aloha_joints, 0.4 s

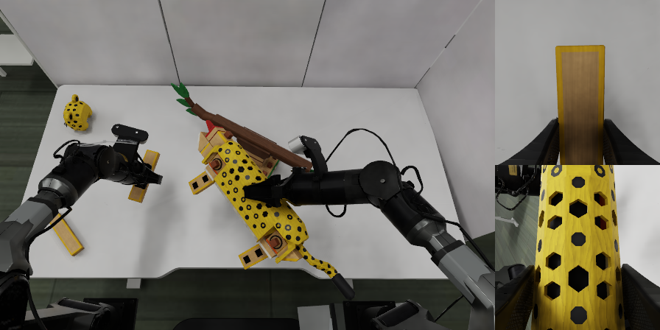R joints 25 77 -53 64 52 -26, 228 -32 279, 13 85 -50, 37 -51 -77, 62. L joints -10 85 -52 -4 42 9, 314 242 141, 30 -11 -95, -27 -96 3, 31. Camera 4 -2 856, 43 -1 -90, 2 -100 2
[-0.172, 1.481, -0.910, -0.072, 0.730, 0.155, 0.31, 0.433, 1.347, -0.923, 1.111, 0.910, -0.450, 0.63]

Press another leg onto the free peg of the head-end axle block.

[-0.224, 1.265, -0.960, -0.245, 0.844, 0.457, 0.00, 0.434, 1.346, -0.923, 1.111, 0.907, -0.451, 0.21]
